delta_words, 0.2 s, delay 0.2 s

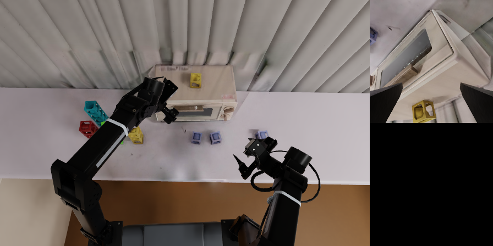R 217 737 227, -53 53 67, -71 15 -69, 83. L -83 718 405, 21 82 53, -73 -22 64, 84. Camera 960, 0 91 41, 100 0 0

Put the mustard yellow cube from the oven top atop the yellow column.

R right 0 open 1 L right 56 up 21 away 32 tipaway 9 ccw 13 tipright 8 open 1
